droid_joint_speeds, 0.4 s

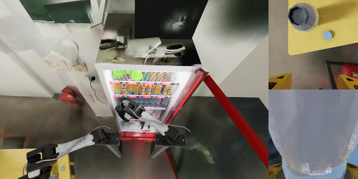R joints 56 179 96 51 70 29, 402 84 290, 94 -29 -18, -29 -96 1, 54. L joints 118 163 104 -21 3 18, -223 671 253, -4 18 -98, 99 16 -1, 49. Camera -196 24 1419, 55 1 -84, 2 -100 0

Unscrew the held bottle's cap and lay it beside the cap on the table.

[0.21, -0.06, -0.37, 0.44, -0.11, -0.15, 0.86, -0.09, -0.35, -0.51, 0.14, 0.02, 0.28, 0.47]
